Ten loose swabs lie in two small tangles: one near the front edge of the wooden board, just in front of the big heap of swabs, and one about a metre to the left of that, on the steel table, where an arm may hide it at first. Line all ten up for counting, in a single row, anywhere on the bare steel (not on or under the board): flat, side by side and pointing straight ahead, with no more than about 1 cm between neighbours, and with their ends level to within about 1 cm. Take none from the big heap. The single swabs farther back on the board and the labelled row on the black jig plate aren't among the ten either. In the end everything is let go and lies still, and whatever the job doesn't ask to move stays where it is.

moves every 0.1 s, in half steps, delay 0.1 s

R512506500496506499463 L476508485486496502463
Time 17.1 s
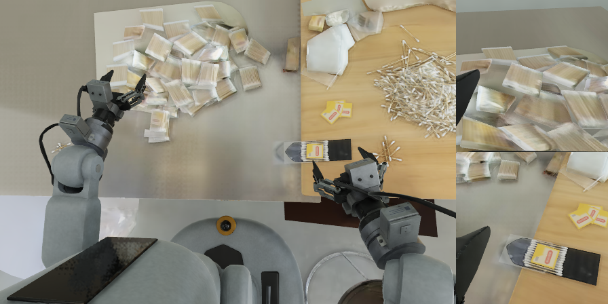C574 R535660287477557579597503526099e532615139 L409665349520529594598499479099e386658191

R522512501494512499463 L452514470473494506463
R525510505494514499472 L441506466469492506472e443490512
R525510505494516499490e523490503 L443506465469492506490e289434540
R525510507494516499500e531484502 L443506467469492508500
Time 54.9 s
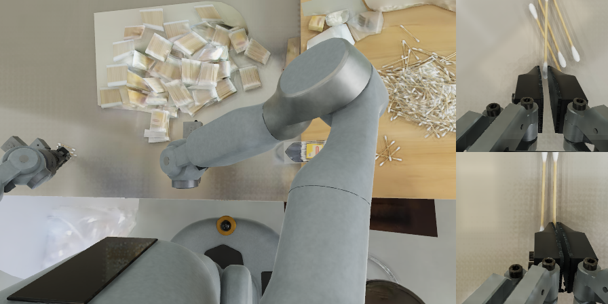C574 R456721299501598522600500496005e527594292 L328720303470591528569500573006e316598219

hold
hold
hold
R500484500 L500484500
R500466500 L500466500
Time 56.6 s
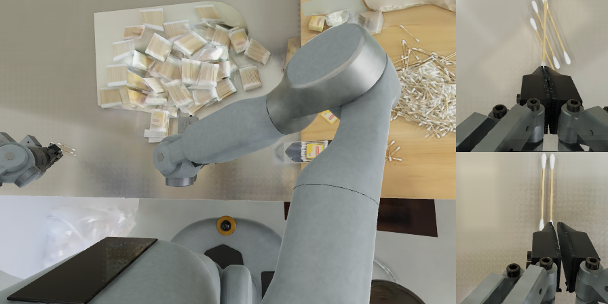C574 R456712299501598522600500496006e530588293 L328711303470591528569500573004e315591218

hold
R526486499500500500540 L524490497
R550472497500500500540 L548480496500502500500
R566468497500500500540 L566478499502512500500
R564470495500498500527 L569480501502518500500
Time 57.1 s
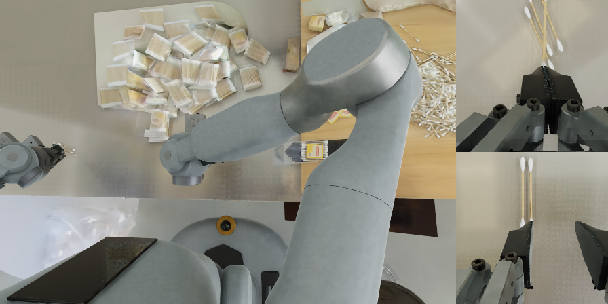C574 R462708299501598522600500496041e536584292 L333709302470591528570501571004e315592218

R566474495500500500515 L568484495502520500500
R566476495500500500506 L570486495500522500500
R568478493 L570488493500522498500
R568480495 L570488497500520498500
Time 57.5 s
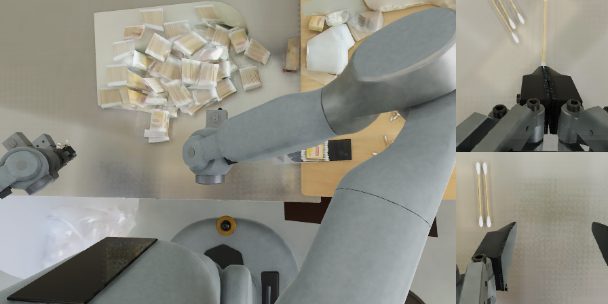C574 R476703298501598521600500495061e548577287 L346706301474591533579501561004e315593218

R568482495 L568490497500520500500
R570482495 L570492497502520500500
R570484495 L570494495502520500500
R570486495 L570494497500520498500
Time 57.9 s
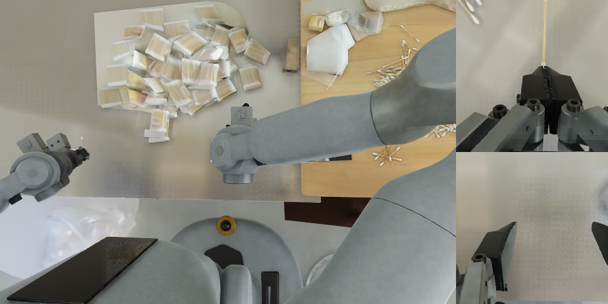C574 R489699297501598522600500496061e561571279 L359704301478590537587501549004e316597219

R570486495500498500500e563480441 L570496497500522498500
R572486494e562480435 L566494499500520500500
R572488494502498502500 L568498495500520500500e514542502
R570488497 L568496499502520500500e514542502
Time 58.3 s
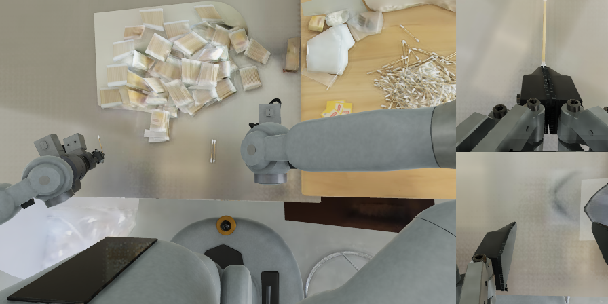C574 R504696297500598522600500497061e573566267 L373703300484591539593501536004e318602221

R572490492 L566500493500520498500
R570490497502500500500 L568502495500520498500
R572492496 L566500499502520500500
R572492494502500500500 L568502497500520500500
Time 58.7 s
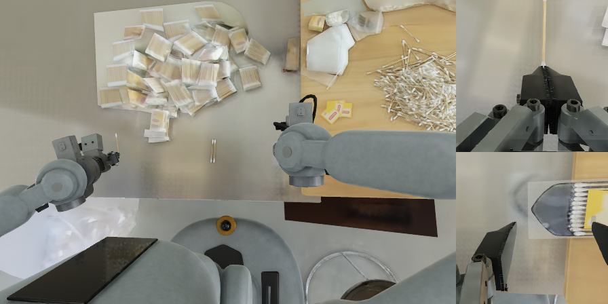C574 R518694296500597523600501498061e583563253 L386702300490590542598500522004e321610222

R572492496 L566502497500520500500
R572494496502498500500 L566502499502520500500
R574494498 L566504497500520500500
R574496498 L566506497500520500500
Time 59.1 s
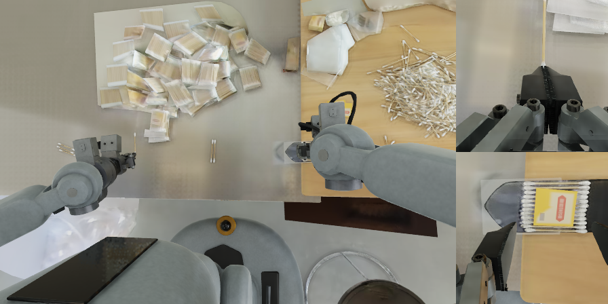C574 R532692295499597525600501500061e590563236 L400703299496590543600501508004e325618225

R574496498502500500500 L565506501502516500500
R575496500 L563510500500512500500
R574498498 L563512500500506500500
R575498500504502499500 L561512500
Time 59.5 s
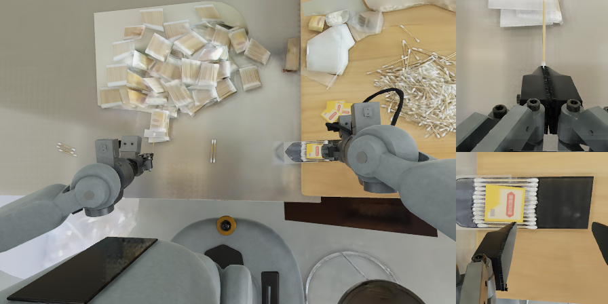C574 R546691295499597525600501501061e594568217 L413704299501590543600500497004e332627229

R577500500 L562514498
R574500498502500500500 L563514500
R577498502 L561516502
R575502502 L559518502
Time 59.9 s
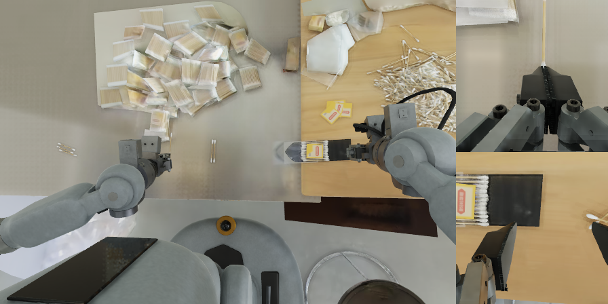C574 R560691294499596527600500502061e594575201 L426706299501590544600500497004e341637233

R550506493 L534514501
R545512490500500500500 L528514500
R541512490 L529514502
R551514487 L538514501
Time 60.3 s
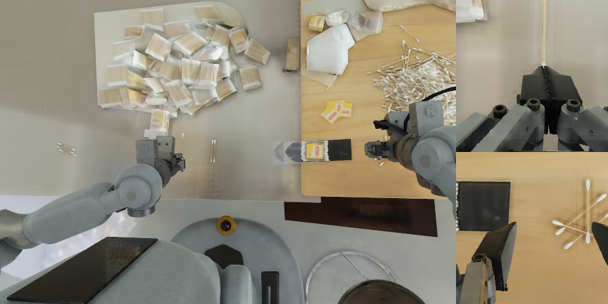C574 R570691295498596529600501503061e593574198 L434709299501590544600501496004e349642236

R531510490 L520510501
R521516491 L516510502
R517522490 L516512502e512504513
R517524492 L518512502e512504515
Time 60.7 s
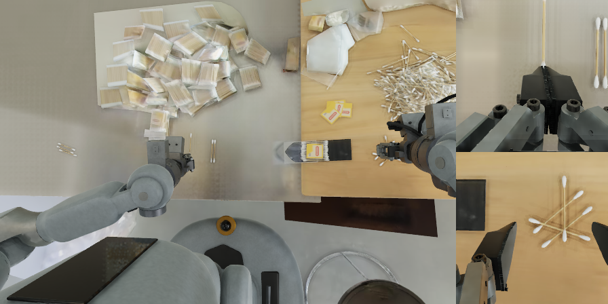C574 R576692295499596529600501502061e593574196 L440710299501590544600501496004e354645237

R513522490 L512510502
R509520491 L510508501
R509518491 L510506501
R509518491 L510506501
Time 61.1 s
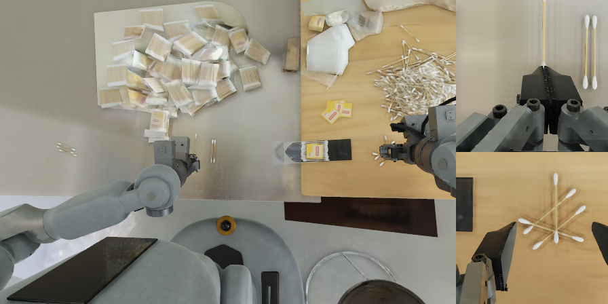C574 R578695295499596529600501502061e593574198 L442712299501590543600501496004e356646239

R509518491 L512508500
R507514491 L506506501
R503510492
R501508492
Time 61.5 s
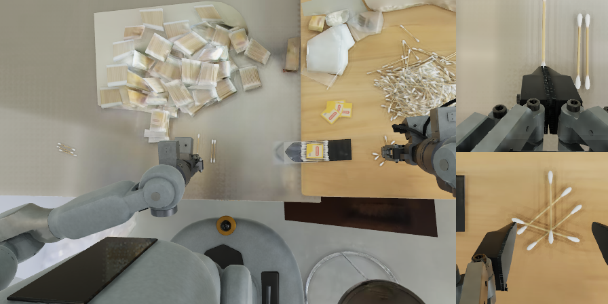C574 R580697295499596529600501502061e594573199 L444713299501590543600501496004e358647239

R499508492
R499508492
R499508492
R499506496
hold
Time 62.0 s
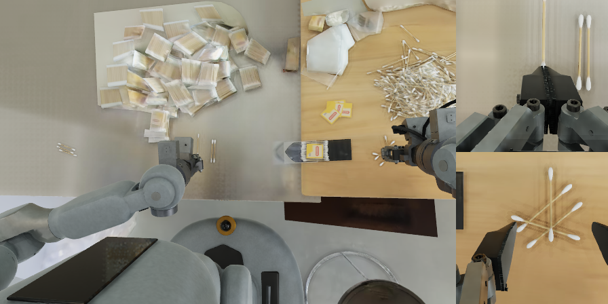C574 R580697294499596528600501502061e594573199 L444713299501590544600501497004e358647239

hold
hold
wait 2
R501512504500500500460 L513504494
R501522510500498500460 L527510488
